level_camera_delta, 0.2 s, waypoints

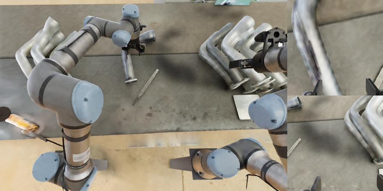R 411 542 377, -3 88 47, 100 2 3, 88. L -49 805 645, 1 100 1, 99 -1 -13, 72. Camera 970, 1 91 40, 100 -2 0

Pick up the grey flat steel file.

L558489414499532501501
